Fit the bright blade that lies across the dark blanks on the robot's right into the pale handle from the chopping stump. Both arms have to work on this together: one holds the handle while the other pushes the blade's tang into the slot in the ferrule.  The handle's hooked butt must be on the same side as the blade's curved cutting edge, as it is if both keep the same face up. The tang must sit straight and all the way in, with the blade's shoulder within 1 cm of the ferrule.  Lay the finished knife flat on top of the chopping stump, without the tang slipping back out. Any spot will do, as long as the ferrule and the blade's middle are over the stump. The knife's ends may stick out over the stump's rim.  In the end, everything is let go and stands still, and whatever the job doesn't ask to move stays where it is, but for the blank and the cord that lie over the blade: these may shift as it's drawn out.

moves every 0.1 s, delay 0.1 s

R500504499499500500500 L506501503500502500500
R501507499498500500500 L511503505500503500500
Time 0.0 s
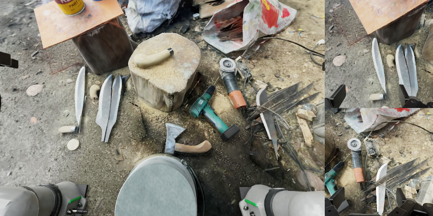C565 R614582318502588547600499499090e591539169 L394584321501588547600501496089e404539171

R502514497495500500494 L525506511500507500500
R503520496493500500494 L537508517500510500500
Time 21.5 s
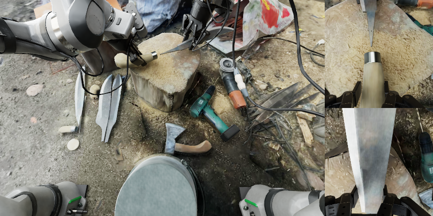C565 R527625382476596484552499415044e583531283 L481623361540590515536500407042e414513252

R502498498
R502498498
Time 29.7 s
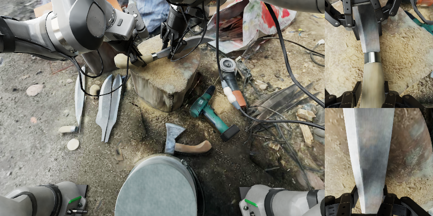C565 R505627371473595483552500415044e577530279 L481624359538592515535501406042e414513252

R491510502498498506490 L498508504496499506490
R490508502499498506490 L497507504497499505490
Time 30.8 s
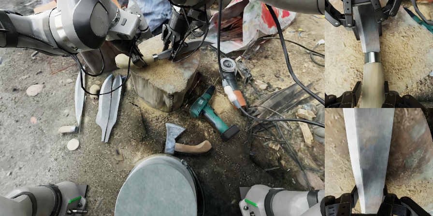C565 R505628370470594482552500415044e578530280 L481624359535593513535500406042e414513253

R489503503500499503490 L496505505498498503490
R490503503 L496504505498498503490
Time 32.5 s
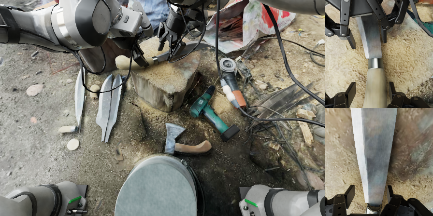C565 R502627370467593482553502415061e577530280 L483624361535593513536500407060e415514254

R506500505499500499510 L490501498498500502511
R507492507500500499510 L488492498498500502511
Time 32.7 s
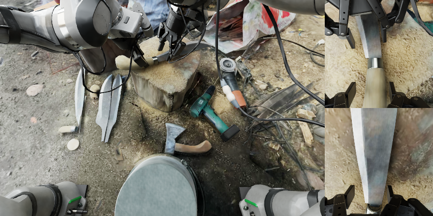C565 R502628370467593482553502415061e578530280 L483624361534593513536500407061e415514254

R512473508500499499520 L483473496499500502520
R516458508499499499511 L477458494499499502510
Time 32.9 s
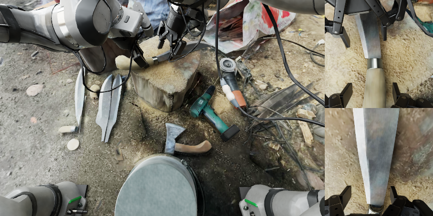C565 R502626372467593483553503415072e578530281 L483622361534593512535499406072e415514253

R521446507499499498518 L473445491499499502517
R524440507499499498508 L470439488500499502508
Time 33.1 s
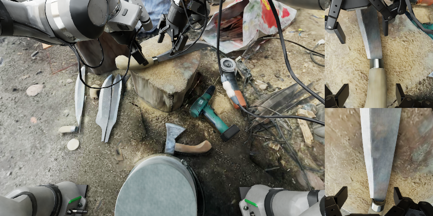C565 R503619374466592482553503415082e579530281 L481615361534593512535499406081e413513250

R523448503499500497507 L472449488500499502507
R520459500499500497500 L476461489
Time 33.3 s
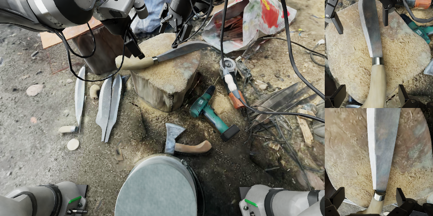C565 R506610376466592482554503416089e580530280 L478605360534593512536499407089e410512246

R515476497499501497500 L481481491
R511490495499501496500 L486495494
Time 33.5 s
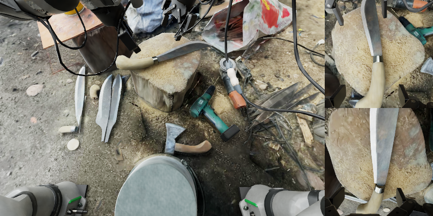C565 R507605377465592482554504416089e580529280 L477600359534593513536499407089e409511243

R510497494499501496500 L488503496
R509499494499501496500 L489505496
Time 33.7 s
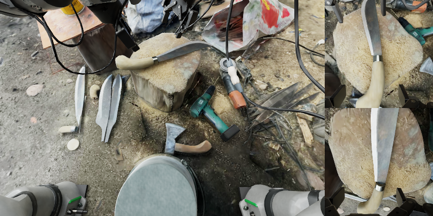C565 R507604377465592482554504416089e580529280 L476599359534593513536499407089e408511242

R509499494499501496500 L489504496
R509499494499501496500 L489504496
R509499494499501496500 L489504496
R509499494499501496500 L489504497
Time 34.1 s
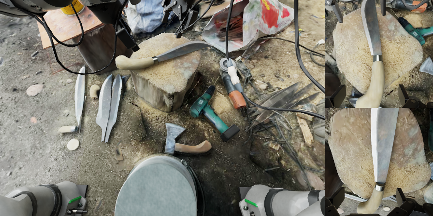C565 R507604377465592482554504416089e580529280 L476599359534593513536499407089e408511242

R509499495499501496500 L489504497
R508499496500500497500 L490504497
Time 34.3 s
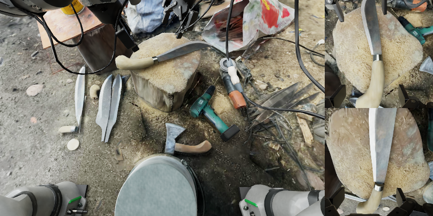C565 R508605376466592481553502415089e580529280 L476600359534593512536499407089e408511242

R506499497 L491503497
R505499497 L492503497
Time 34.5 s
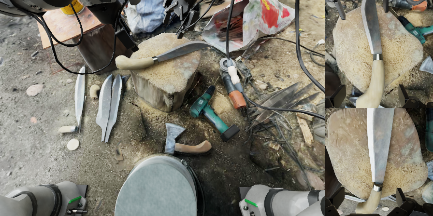C565 R508604376466592481553502415089e580529280 L476600359534593512536499407089e408511242

R504500497 L492503497
R504500497 L492503497
R504500497 L492503497
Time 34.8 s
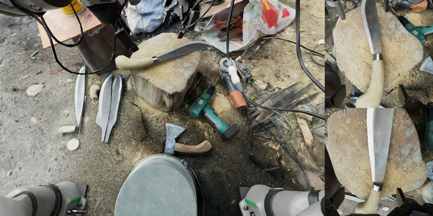C565 R508604376466592481553502415089e580529280 L475600359533593512536499407089e408511242

R504500498 L493503497
R505500498 L495502497
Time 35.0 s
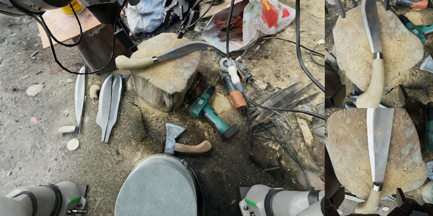C565 R508604376466592481553502415089e580529280 L474600359533594512536499407089e408511243

R504500498 L497501497
R504501498 L498500497
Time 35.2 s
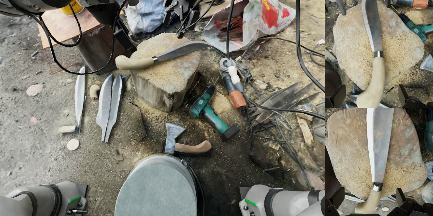C565 R508604376467592481553502415089e580529280 L474601359532594512536499407089e408511243

R504501498 L498500497
R503501498 L498500497
R503501498 L499499497
